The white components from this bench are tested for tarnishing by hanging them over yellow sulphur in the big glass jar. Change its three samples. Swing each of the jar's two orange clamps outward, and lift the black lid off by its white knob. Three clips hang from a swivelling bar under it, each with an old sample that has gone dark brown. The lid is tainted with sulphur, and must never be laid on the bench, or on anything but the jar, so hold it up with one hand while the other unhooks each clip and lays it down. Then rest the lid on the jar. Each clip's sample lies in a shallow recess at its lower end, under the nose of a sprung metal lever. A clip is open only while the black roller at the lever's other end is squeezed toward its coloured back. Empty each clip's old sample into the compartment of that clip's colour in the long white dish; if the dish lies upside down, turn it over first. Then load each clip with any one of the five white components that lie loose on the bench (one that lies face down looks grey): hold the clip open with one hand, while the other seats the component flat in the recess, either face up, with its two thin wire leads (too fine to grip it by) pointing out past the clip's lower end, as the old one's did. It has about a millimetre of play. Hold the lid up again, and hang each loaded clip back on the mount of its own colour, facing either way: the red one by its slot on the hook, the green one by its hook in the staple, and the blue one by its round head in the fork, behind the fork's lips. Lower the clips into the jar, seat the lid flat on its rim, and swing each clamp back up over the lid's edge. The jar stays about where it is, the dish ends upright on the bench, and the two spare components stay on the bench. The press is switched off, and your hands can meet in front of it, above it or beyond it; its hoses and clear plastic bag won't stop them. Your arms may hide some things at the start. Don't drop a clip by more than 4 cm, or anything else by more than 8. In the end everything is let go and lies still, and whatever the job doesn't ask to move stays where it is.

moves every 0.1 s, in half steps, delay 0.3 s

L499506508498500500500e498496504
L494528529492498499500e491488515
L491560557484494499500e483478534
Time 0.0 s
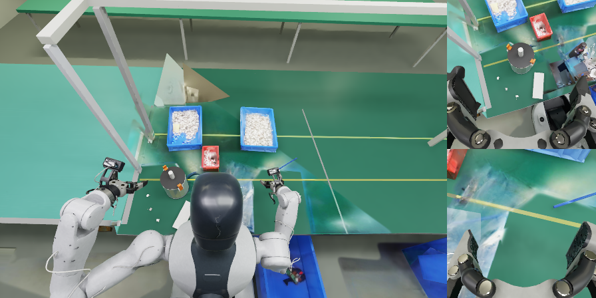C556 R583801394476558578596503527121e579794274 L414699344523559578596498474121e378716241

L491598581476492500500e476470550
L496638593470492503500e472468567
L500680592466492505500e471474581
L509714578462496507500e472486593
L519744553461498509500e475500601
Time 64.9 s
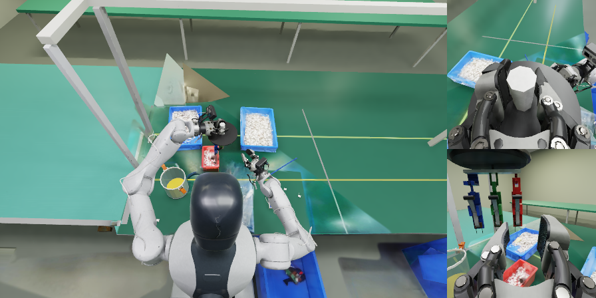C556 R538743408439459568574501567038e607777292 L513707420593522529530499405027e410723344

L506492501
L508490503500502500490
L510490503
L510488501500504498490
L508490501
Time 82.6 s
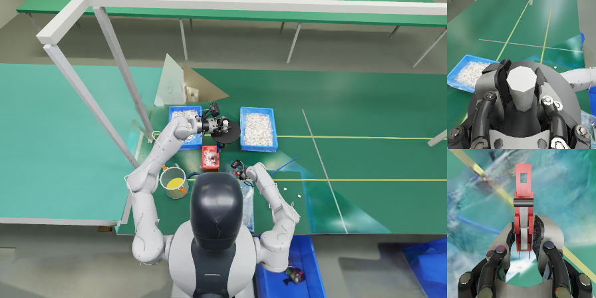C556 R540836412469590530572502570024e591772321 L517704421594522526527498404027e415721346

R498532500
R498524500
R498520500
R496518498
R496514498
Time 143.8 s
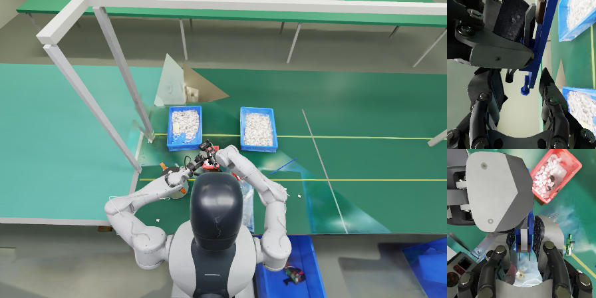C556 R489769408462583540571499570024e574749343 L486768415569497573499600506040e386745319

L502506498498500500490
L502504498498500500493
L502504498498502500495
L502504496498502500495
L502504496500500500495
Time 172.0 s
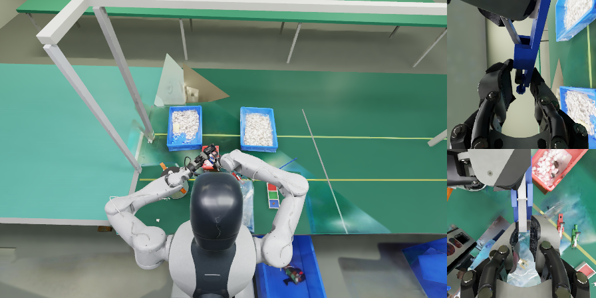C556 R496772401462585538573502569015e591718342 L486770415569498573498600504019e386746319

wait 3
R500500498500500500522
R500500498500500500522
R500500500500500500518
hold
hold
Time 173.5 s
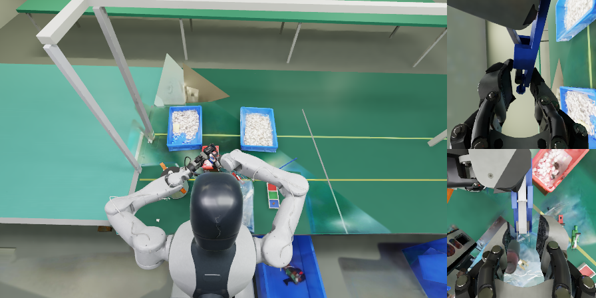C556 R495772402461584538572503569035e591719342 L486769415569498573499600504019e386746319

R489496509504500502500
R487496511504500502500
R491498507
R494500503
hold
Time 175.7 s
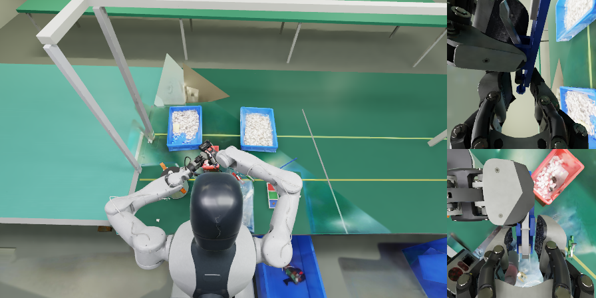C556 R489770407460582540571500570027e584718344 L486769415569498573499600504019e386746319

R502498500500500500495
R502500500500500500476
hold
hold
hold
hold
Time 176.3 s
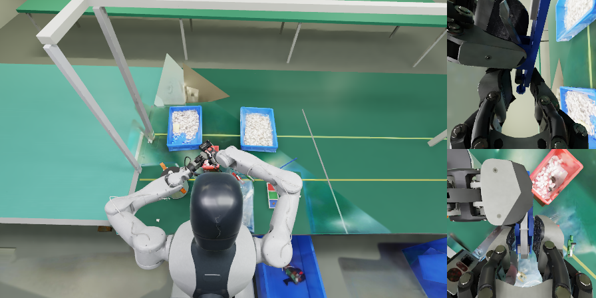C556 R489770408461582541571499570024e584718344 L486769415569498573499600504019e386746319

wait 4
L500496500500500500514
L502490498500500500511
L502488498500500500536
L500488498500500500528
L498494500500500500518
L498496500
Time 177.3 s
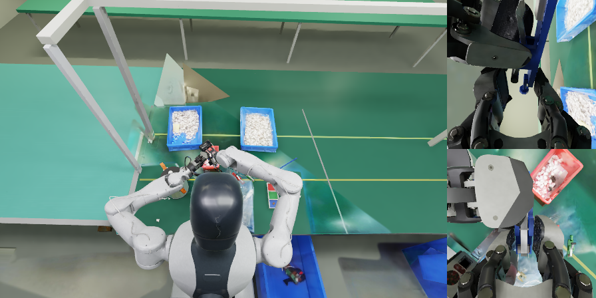C556 R489770407461583541571499570024e584718344 L487768414569498572499600504034e386745319

hold
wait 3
R522502518
R546504538
R563506551498504498490
R562524521498510498490
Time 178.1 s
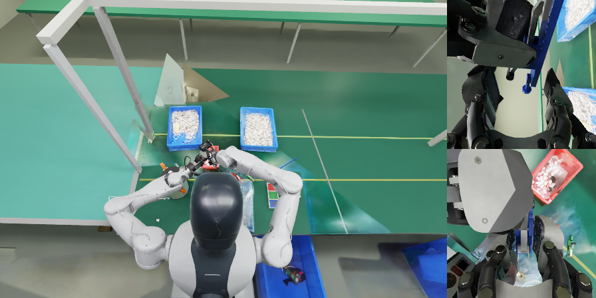C556 R490770408460582540571499571024e585718344 L487767414569498572499600504057e385745319

R557542491498514498490
R556554473496512498490
R538538481496508498490e531526485
R538536481496508498490e529528485
R542542474496512498490
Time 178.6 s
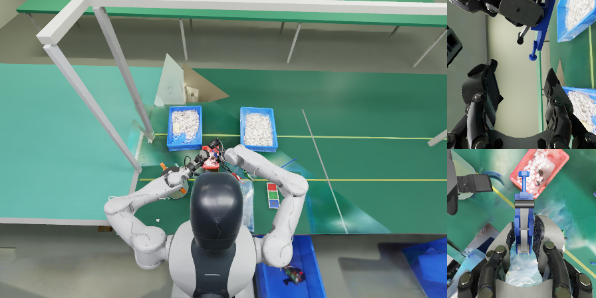C556 R503774412463583542575499566024e591720341 L486767414569498572499600504057e385745319

R556552469496514498490
R538538477498508498490
R540540476496508498490
R546544474496510498490
R557554469496514498490
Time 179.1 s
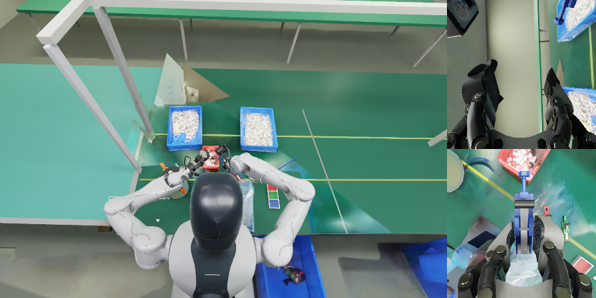C556 R513783407468584543581500559024e600725337 L486767414569498572499600504057e385745319

R538538477498510498490
R538540475496508498490
R544544474496510498490e528528471
R557554469496514498490e533534465
R538540475496510498490
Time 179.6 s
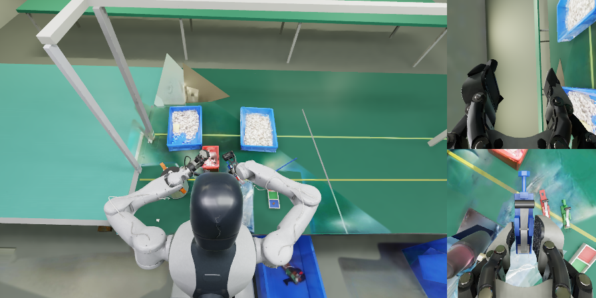C556 R523792402473586544585500552024e607728331 L487767414569498572499600504057e385745319

R538538475496510498490
R544542472496512498490
R555554465496514498490
R540540474496508498490
R540540474496508498490
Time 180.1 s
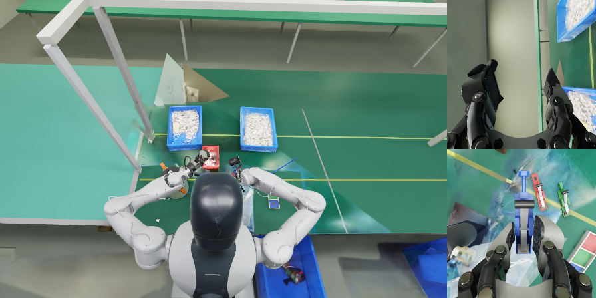C556 R534801396478587545590500543024e613733325 L487767414569498572499600504057e385745319

R546544474496512498490
R557554465494514497490
R540538474496508498490
R538538475498508498490e515520469
R546544472498512498490e517522464
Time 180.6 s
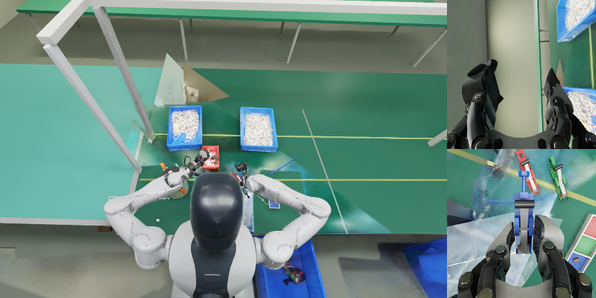C556 R545811390484588545594500534024e618736318 L487767414569498572499600504057e385745319

R553554463494514499490
R538538473496510498490
R538538473496510498490
R546544470496512498490
R557554463494514499490
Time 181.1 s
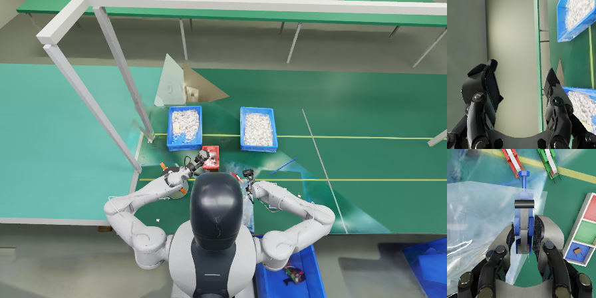C556 R556820385489589544597499526024e622739310 L487767414569498572499600504057e385745319

R540540472496510498490
R540540472496510498490
R544546472496510498490
R553554465494512497490
R536540473496508498490
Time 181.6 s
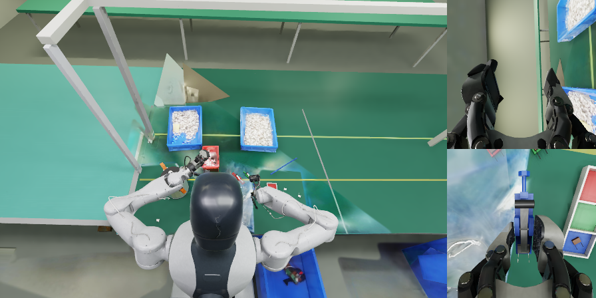C556 R566829379494590543599499517024e625740304 L487767414569498572499600504057e385745319

R519540482
R509544491
R505546490496502500490
R501538490e494524501
R499530492e494522499
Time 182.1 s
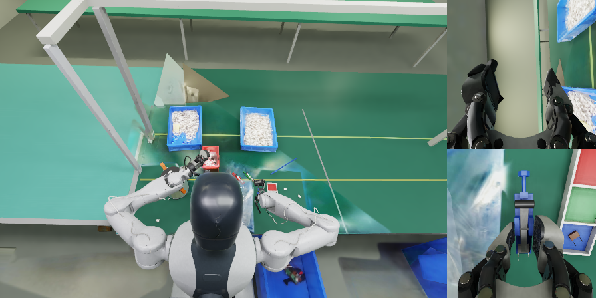C556 R574838375497590543599498511024e626742301 L487767414569498572499600504057e385745319

R499526492
R499522494
R500514496
R498514496
R498516496
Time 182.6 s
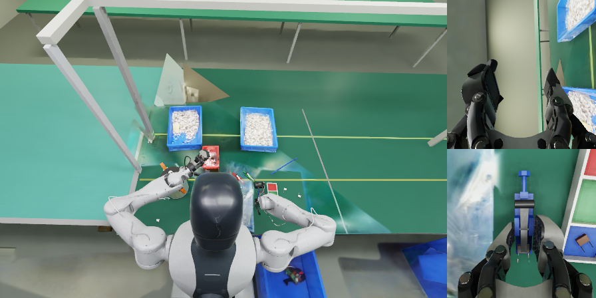C556 R575846374498591541600498510024e625745301 L487767414569498572499600504057e385745319

R498518496
R497516494
R497512494
R497506494
R497504494500500500514
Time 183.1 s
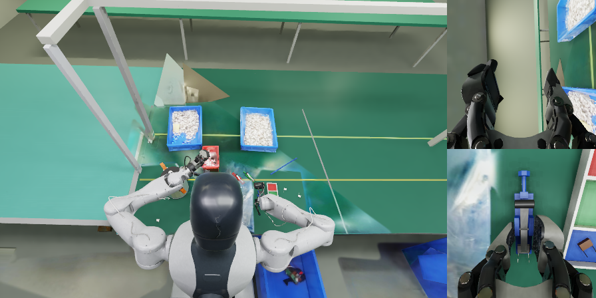C556 R575848374498591542600498510024e624747302 L487767414569498572499600504057e385745319

R497504494500500500514
R497506494498500500512
R497504494
R497504494
R497504494
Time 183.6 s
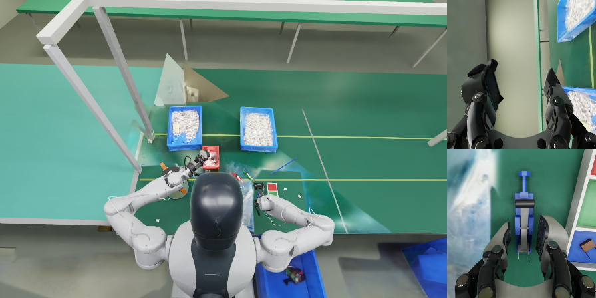C556 R575849374498591542600498510035e624747302 L487767414569498572499600504057e385745319

R497504494
R498504496
R498504496
R500502496
R502502496
R502502496
R500502498
R502502498
R502502498
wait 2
L481498486e485490485
L448492458498502502500e458472454
L439492451496504504500e451466444
L464496473e473480466
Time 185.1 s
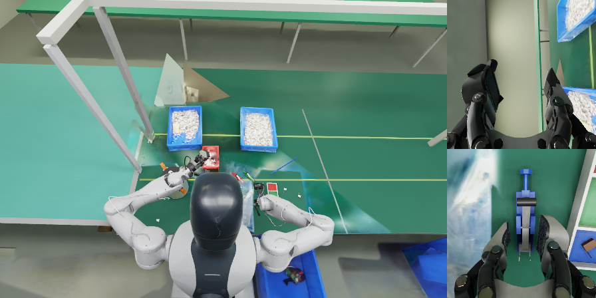C556 R575849374498591541600498510036e624747302 L486767414569497572499600505057e385744318

L491500491
L502504498
hold
hold
hold
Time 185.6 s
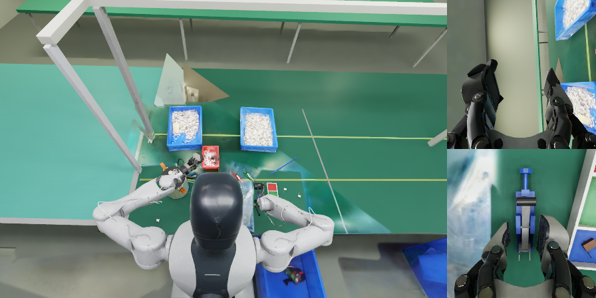C556 R575849374498591541600498510036e624747302 L478765407570499571497600504057e378740311

R494464505
R491426509500496500500
R473430540504486500500
R461458560504478500500
R458478552502480502500
R456484552502480502500
R453486558502476502500
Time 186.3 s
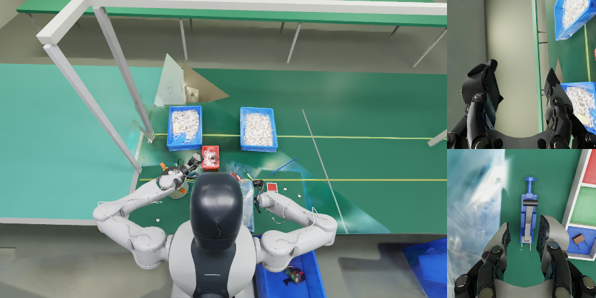C556 R572840376495592540599498516036e624744303 L478766407570500571497600503057e378740311

R455486556504476502500
R455486556502476500500e473516536
R451486557500476500500e467518541
R451486555502480502500
R452488552502478502500
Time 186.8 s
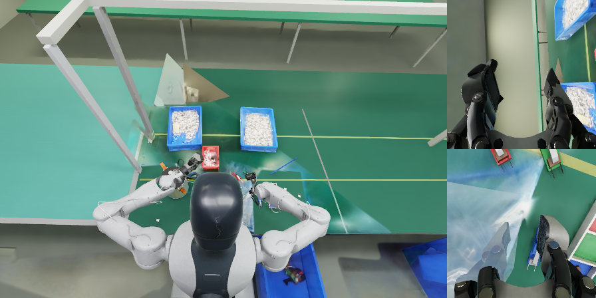C556 R562838388486591538594499535036e619745312 L478766407570500571497600503057e378740311

R449484561502474502500
R453484558502478500500
R455484556502478500500
R456486550502478502500
R462488548502482500500
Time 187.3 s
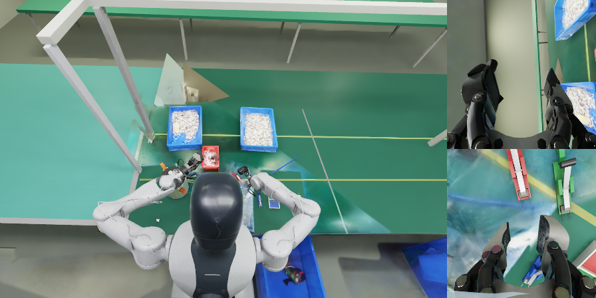C556 R550836400478592534584501554036e611748322 L478766407570500571497600503057e378740311

R469490537502486500500
R476502526502492500500e473512516
R485514517502494500500
R489520507
R491516507
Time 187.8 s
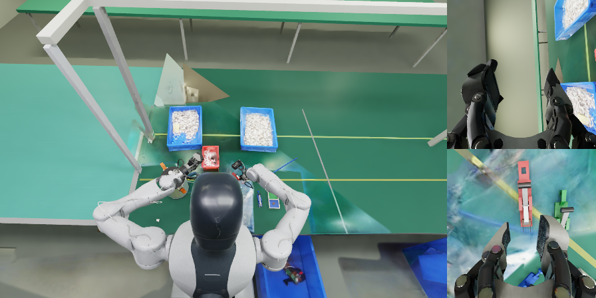C556 R542834410472591530575501566036e602748330 L478766407570500571497600503057e378740311

R491512507500496500500
R490512505
R491512507
R490512505
R492508505502496500500
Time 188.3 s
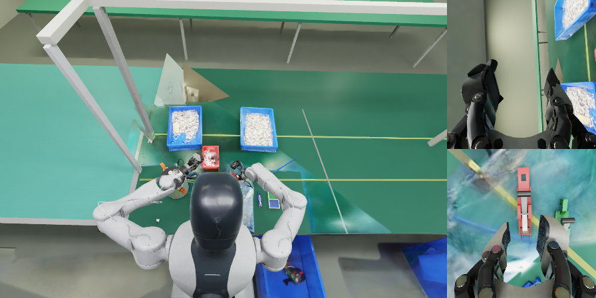C556 R540838412472591529573501569036e599751331 L478766407570500571497600503057e378740311

R494504503
R496500502
R494498501
R494498501
R496498500
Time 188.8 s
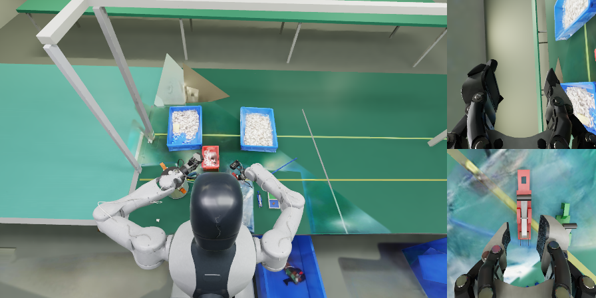C556 R540840413471591529572500570036e597752332 L478766407570500571497600503057e378740311

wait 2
R498516502500502502500
R498528504
R500532500
R500524500
R498520500
R498518500
R498516500
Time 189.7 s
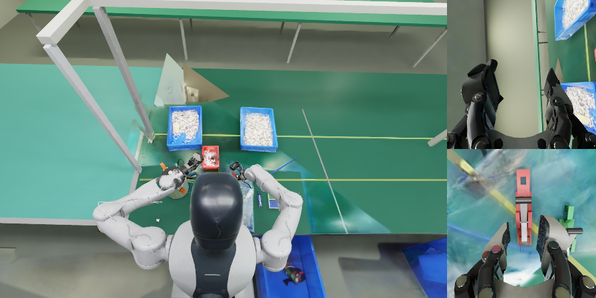C556 R540844413471591530572501569036e595754332 L478766407570500571497600503057e378740311

R498514500
R498514500
R498514498
R498508498
R498504498
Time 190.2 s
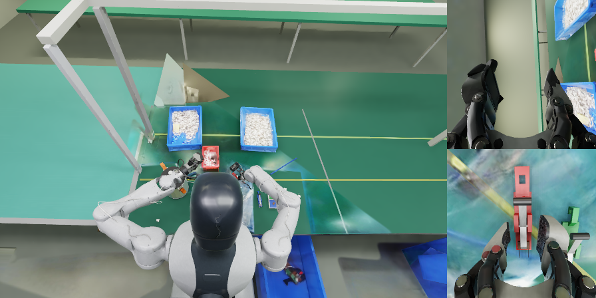C556 R540848413471591530572501569036e593755333 L478766407570500571497600503057e378740311

hold
hold
R498500500500500500464
R498500500500500500464
R498500500500500500477
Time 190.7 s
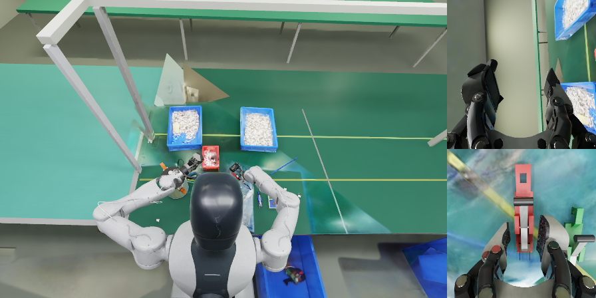C556 R540850413471591529572501569036e593756333 L478766407570500571497600503057e378740311

R500500502500500500477
R500500502500500500477
hold
hold
hold
hold
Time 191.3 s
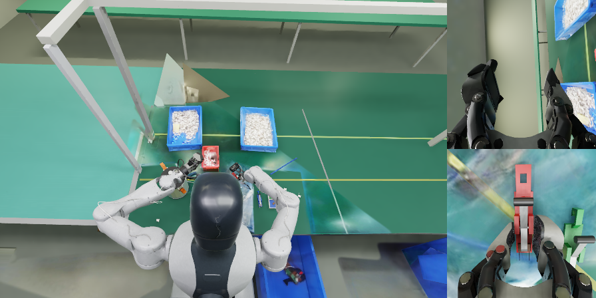C556 R539850413471591529572501569024e593755333 L478766407570500571497600503057e378740311

R496452500
R492404499
R466378505504500504490
R446384505507500505490
R430394498507498507490
R427394496507498505490e500488504
R429394496507498505490e495492507
R421392495507498507490
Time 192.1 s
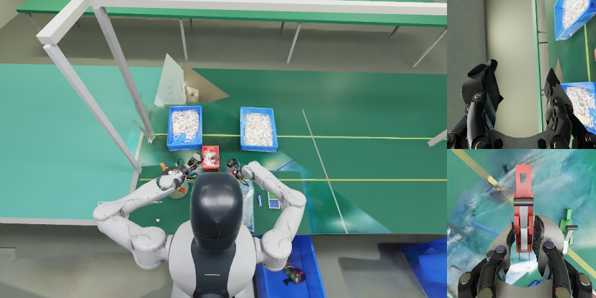C556 R532829412470590530572501569024e597749333 L478766407570500571497600503057e378740311

R423396493507498507490
R421390497509498507490
R423392495507498505490
R421392493507496505490
R421392495509496507490e462480523
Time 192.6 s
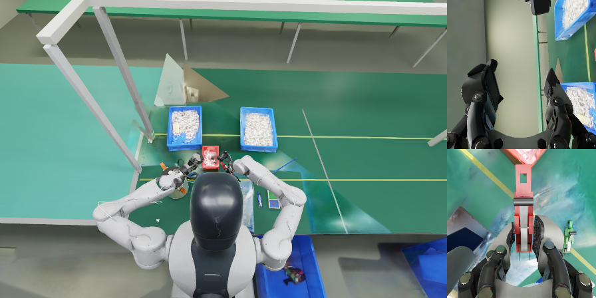C556 R515804411466588534572501569024e595745336 L478766407570500571497600503057e378740311

R423392493509498507490e458478524
R423394491507498507490
R423392493507498505490
R451432496
R480470498
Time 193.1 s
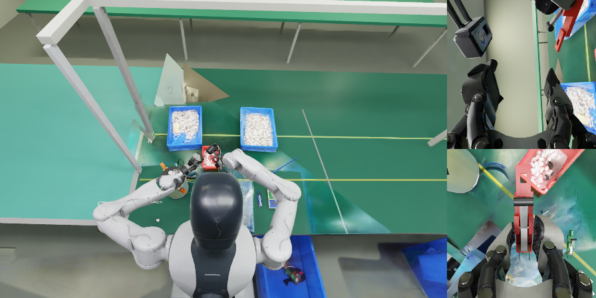C556 R497780409462584538572501569024e587739342 L478766407570500571497600503057e378740311

hold
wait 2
L509500507
L515502515
L518502517502498500500
L515500515
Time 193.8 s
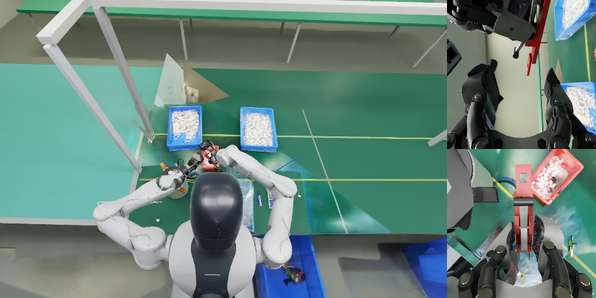C556 R489769408460582540571501570024e582734345 L478766408570500571497600503057e379740311

L515500513
L513500513
L511500513
L511500511
L509498509
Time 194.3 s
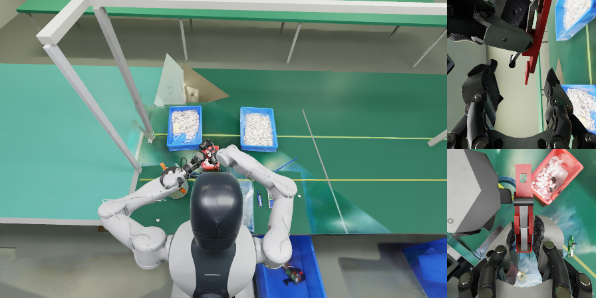C556 R489769408460582540571501570024e582734345 L482767411570499572498600504057e381742314

L509498509
L509498509
L509498507
L507498507502498498500
L507500507
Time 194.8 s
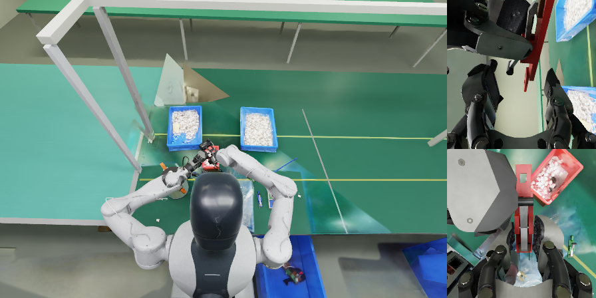C556 R489769408460582540571501570024e582734345 L484767413570499572498600504057e384744317

L507500505
L502506504500500500489
L500508502500500500489
L500510500498500500493
L500512500
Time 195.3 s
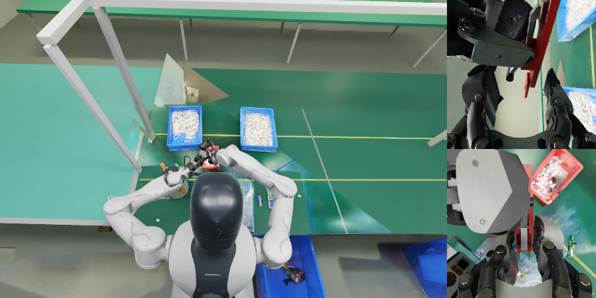C556 R489769408460582540571501570024e582734345 L486767415569498572499600505055e385745318

L500510500
L500512500500500502487
L500514500500500502487
L500514498498500502478
L500514496496500502484
